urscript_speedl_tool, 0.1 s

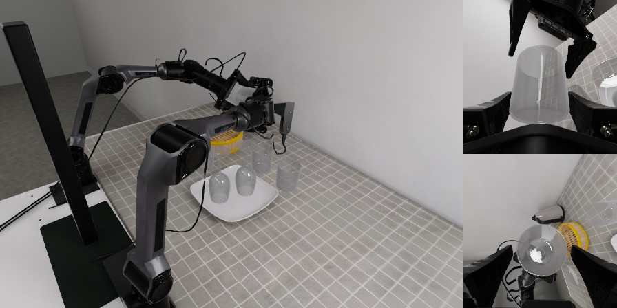R 87 377 869, 6 30 95, -11 95 -29, 98. L 50 389 930, 86 26 -44, -48 69 -53, 76. Camera 684, 0 54 84, 100 -1 0

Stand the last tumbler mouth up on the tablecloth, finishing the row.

speedl(in_tool([-0.001, 0.002, 0.022, 0.00, 0.00, 0.00]), a=5) # right
rq_move(2) # right
speedl(in_tool([0.000, 0.000, 0.000, 0.00, 0.00, 0.00]), a=5) # left
rq_move(74) # left
